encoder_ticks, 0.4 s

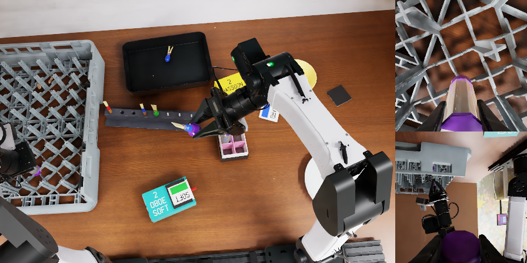R joints 19 104 92 -72 -58 99, 287 1 241, -22 83 -52, -97 -26 0, 29. L joints 38 97 66 -45 3 15, 288 454 89, 23 10 -97, 37 -93 -1, 25. Camera 21 11 915, 36 -2 -93, -8 -100 -1
2263,3228,3095,1229,1384,3171,29,2479,3154,2801,1537,2079,2219,25

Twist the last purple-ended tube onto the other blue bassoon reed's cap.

2272,3192,3012,1293,1383,3190,0,2481,3139,2827,1512,2083,2220,0
